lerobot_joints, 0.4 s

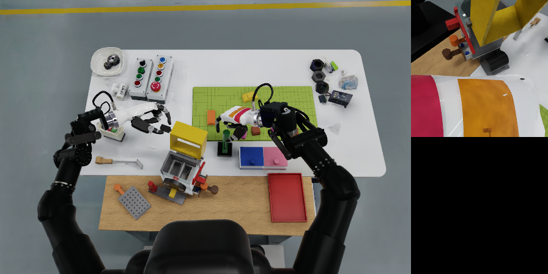R joints 83 -23 -3 52 -71 26 25, 479 -64 192, -50 58 -64, 75 66 1, 37, tips -71 108 181, -80 174 201, -69 120 145, -87 120 134, -108 124 127. L joints -61 31 -36 -47 76 -43 -33, 472 121 266, -53 -83 -21, 85 -51 -14, 34, tips -1 139 171, 4 197 183, 17 144 132, 32 153 122, 53 161 116. Camera 19 -29 1207, 41 2 -91, 2 -100 -2
{"right_j1.pos": 83.2, "right_j2.pos": -23.3, "right_j3.pos": -3.2, "right_j4.pos": 52.0, "right_j5.pos": -71.3, "right_j6.pos": 25.9, "right_j7.pos": 24.6, "right_grip.pos": 40, "right_thumb_x.pos": -71.2, "right_thumb_y.pos": 108.4, "right_thumb_z.pos": 181.5, "right_index_x.pos": -80.2, "right_index_y.pos": 173.7, "right_index_z.pos": 200.7, "right_middle_x.pos": -69.2, "right_middle_y.pos": 120.0, "right_middle_z.pos": 144.6, "right_ring_x.pos": -87.2, "right_ring_y.pos": 119.6, "right_ring_z.pos": 134.3, "right_little_x.pos": -108.0, "right_little_y.pos": 124.3, "right_little_z.pos": 126.6, "left_j1.pos": -61.1, "left_j2.pos": 31.2, "left_j3.pos": -36.5, "left_j4.pos": -46.9, "left_j5.pos": 76.3, "left_j6.pos": -42.9, "left_j7.pos": -32.7, "left_grip.pos": 36, "left_thumb_x.pos": -0.8, "left_thumb_y.pos": 138.8, "left_thumb_z.pos": 171.3, "left_index_x.pos": 4.2, "left_index_y.pos": 196.7, "left_index_z.pos": 183.3, "left_middle_x.pos": 16.6, "left_middle_y.pos": 143.7, "left_middle_z.pos": 131.8, "left_ring_x.pos": 32.3, "left_ring_y.pos": 152.7, "left_ring_z.pos": 122.3, "left_little_x.pos": 53.1, "left_little_y.pos": 161.3, "left_little_z.pos": 116.1}

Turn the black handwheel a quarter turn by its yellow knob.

{"right_j1.pos": 83.2, "right_j2.pos": -23.3, "right_j3.pos": -3.2, "right_j4.pos": 52.0, "right_j5.pos": -71.3, "right_j6.pos": 25.9, "right_j7.pos": 24.6, "right_grip.pos": 46, "right_thumb_x.pos": -71.1, "right_thumb_y.pos": 109.1, "right_thumb_z.pos": 181.4, "right_index_x.pos": -80.2, "right_index_y.pos": 173.6, "right_index_z.pos": 200.7, "right_middle_x.pos": -69.2, "right_middle_y.pos": 119.9, "right_middle_z.pos": 144.6, "right_ring_x.pos": -87.2, "right_ring_y.pos": 119.6, "right_ring_z.pos": 134.3, "right_little_x.pos": -108.0, "right_little_y.pos": 124.3, "right_little_z.pos": 126.6, "left_j1.pos": -59.3, "left_j2.pos": 31.1, "left_j3.pos": -36.2, "left_j4.pos": -46.9, "left_j5.pos": 76.3, "left_j6.pos": -41.5, "left_j7.pos": -33.4, "left_grip.pos": 43, "left_thumb_x.pos": -0.8, "left_thumb_y.pos": 139.4, "left_thumb_z.pos": 171.1, "left_index_x.pos": 4.2, "left_index_y.pos": 196.5, "left_index_z.pos": 183.3, "left_middle_x.pos": 16.6, "left_middle_y.pos": 143.7, "left_middle_z.pos": 131.8, "left_ring_x.pos": 32.3, "left_ring_y.pos": 152.7, "left_ring_z.pos": 122.3, "left_little_x.pos": 53.1, "left_little_y.pos": 161.3, "left_little_z.pos": 116.1}
